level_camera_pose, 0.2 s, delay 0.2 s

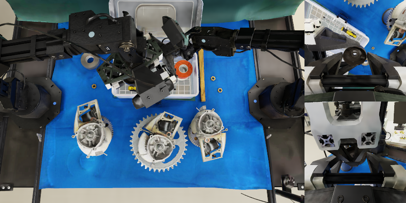R -52 529 188, -87 9 -49, -49 1 87, 52. L -56 516 182, -5 100 -1, -85 -5 -52, 54. Camera 784, 0 98 21, 100 0 0
R487632297413509451451501587052 L486629296495600499415495448054

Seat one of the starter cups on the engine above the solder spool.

R486632297414509450450500587012 L485626295498600499414498449063
